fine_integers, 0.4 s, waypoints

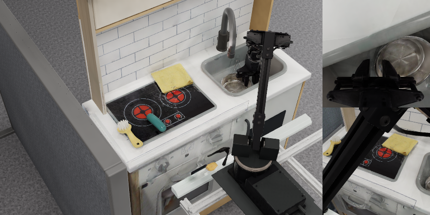R 299 -251 30, 1 0 -100, 34 94 1, 20. Camera -501 575 1108, 58 -36 -73, -53 -85 0
29862,-25136,2983,5485,30881,76,1984

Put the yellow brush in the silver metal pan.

29736,-25059,5762,5507,30970,77,2034
